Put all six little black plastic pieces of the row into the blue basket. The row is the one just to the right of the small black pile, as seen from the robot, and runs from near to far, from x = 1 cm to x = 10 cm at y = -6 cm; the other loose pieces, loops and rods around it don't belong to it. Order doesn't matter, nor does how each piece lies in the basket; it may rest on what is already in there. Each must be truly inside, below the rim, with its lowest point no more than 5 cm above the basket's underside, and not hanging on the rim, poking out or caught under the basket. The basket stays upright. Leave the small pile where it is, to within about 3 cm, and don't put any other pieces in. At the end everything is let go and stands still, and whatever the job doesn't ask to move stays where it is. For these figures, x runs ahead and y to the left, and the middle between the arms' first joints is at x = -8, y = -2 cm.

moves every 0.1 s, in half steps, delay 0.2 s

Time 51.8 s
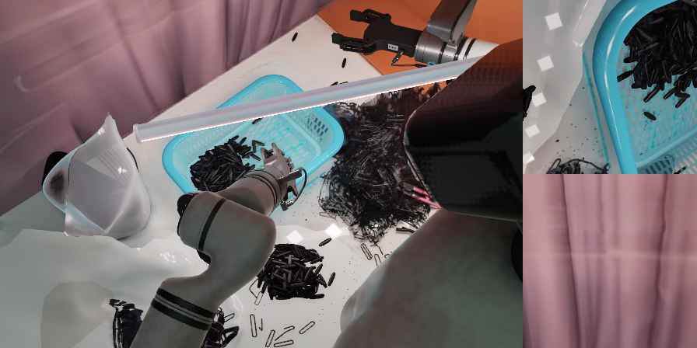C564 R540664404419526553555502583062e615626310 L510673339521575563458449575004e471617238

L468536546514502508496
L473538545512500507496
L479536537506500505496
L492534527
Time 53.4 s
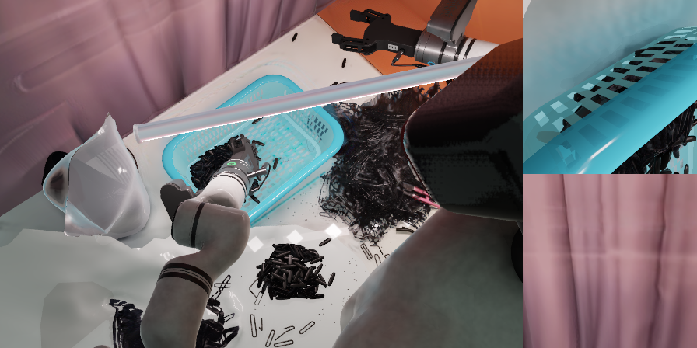C564 R540664404419526553555502583062e615626310 L498692355514569571463437569005e475618246

L504500501e493494505
L504498501e492494504
L499496502
hold
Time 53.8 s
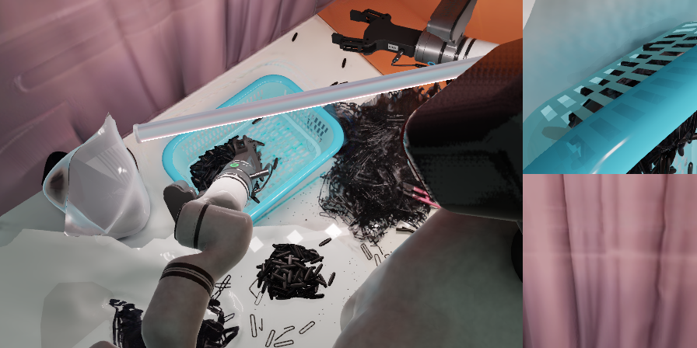C564 R540664404419526553555502583062e615626310 L498693354515569571463437569013e474617247

hold
hold
hold
L506478492
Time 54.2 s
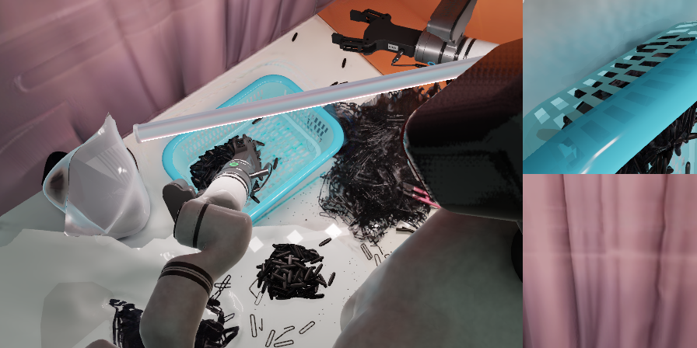C564 R540664404419526553555502583062e615626310 L498693355515569571464437568013e474617246

L511454486
L517438472497500498500
L523432457492500497500
L533438442486500492500
L542448431480500487500
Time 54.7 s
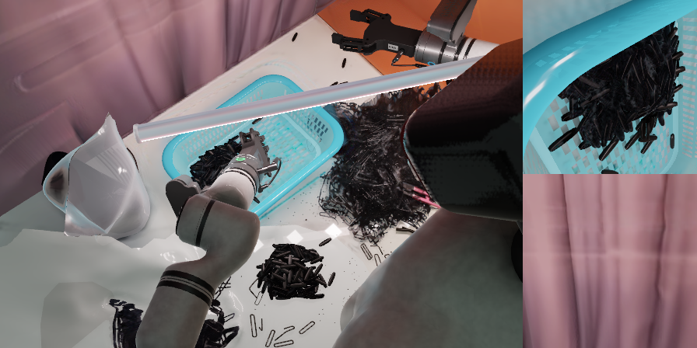C564 R540664404419526553555502583062e615626310 L503682351517569571462438569013e473617243

L543470432478500483500e494498488
L540486440480500484500e502502491
L535496449481500485500
L538502451481500485500
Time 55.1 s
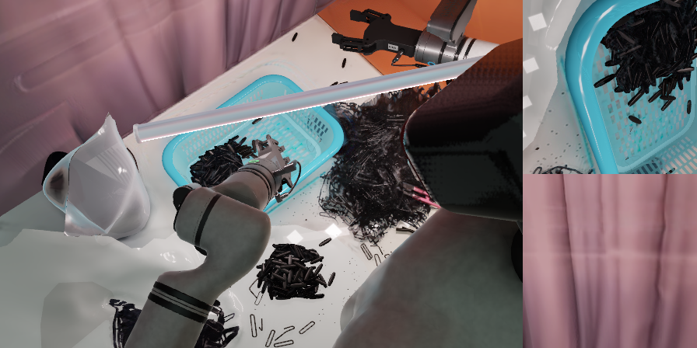C564 R540664404419526553555502583062e615626310 L512672337525576560456454577013e470616239

L538510446478500483500
L532508459483502486500
L528518461483500486500
L534528453481500482500e516512490
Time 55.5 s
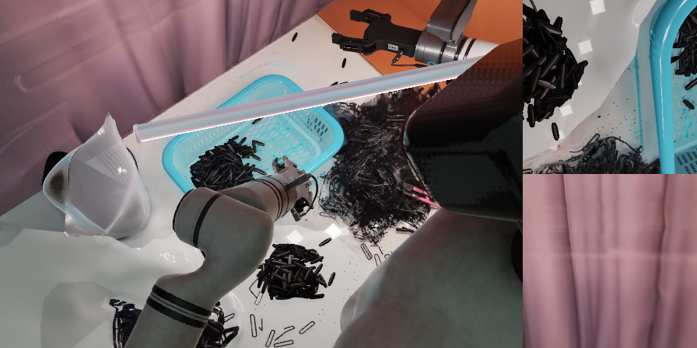C564 R540664404419526553555502583062e615626310 L520673327534580549452470582013e471616238

L532528456483500486500e517514488
L531534464484500488500
L534546463484500485500
L530546465484500485500
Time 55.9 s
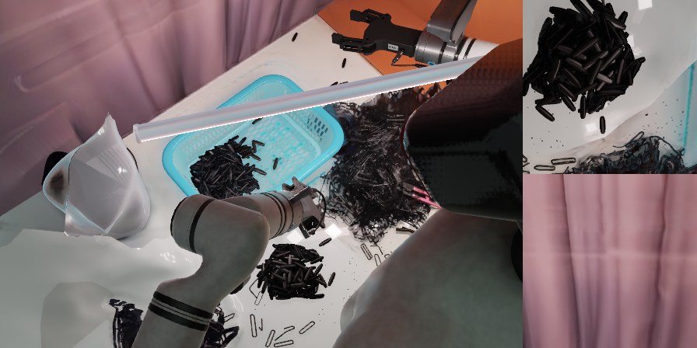C564 R540664404419526553555502583062e615626310 L525678320541582541450483585013e472617237

L524540476489500489500
L518536484493500492500
L516532487495500493500
L512524491495500496500
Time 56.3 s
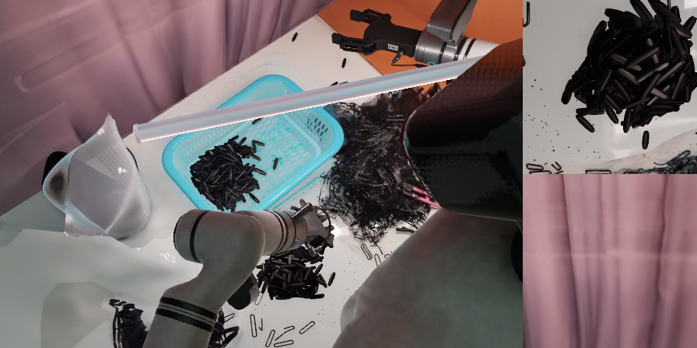C564 R540664404419526553555502583062e615626310 L530688313548581533449496586013e475619236

L509512495
L508510496
L505514497500500497500
L504516498
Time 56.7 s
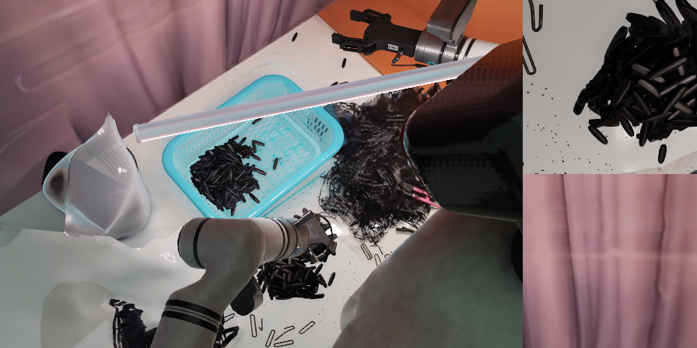C564 R540664404419526553555502583062e615626310 L532691312549581531449498586013e476620236

L507514498e493496505
L508514496e492496507
L498514499498500499500
L498510499
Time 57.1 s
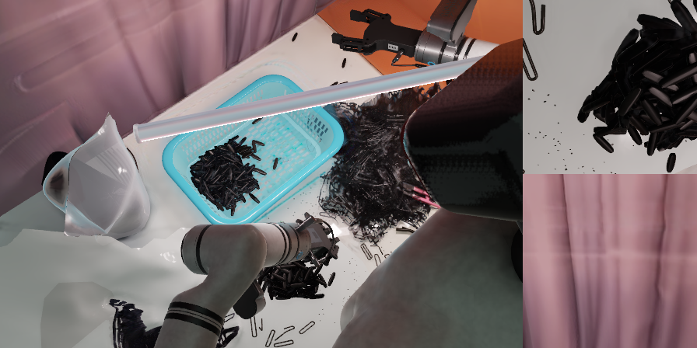C564 R540664404419526553555502583062e615626310 L533695311550581531449499586013e476620235

hold
L504498501
L504498501
hold
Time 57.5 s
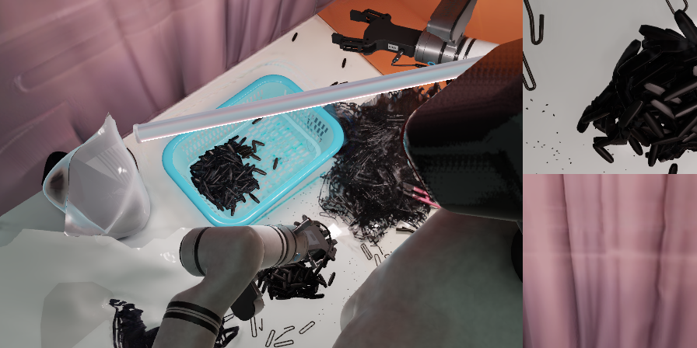C564 R540664404419526553555502583062e615626310 L532696311550581530448500586013e476620236

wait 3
L499504502
L497510500
L497512500
L500510500
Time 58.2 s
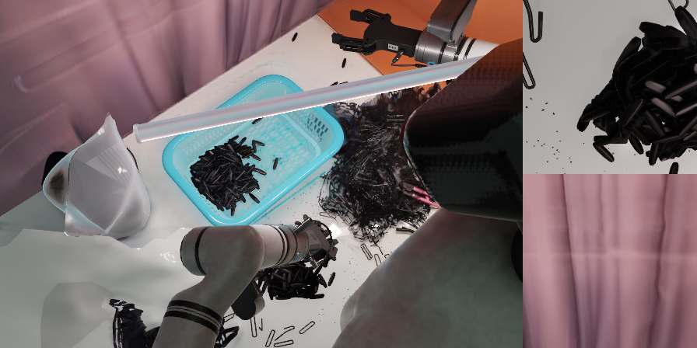C564 R540664404419526553555502583062e615626310 L532697311551581530449500586013e476620236

L500508500
L500508500
L500506500500500500487e491494505
L500506500500500500487e489494507
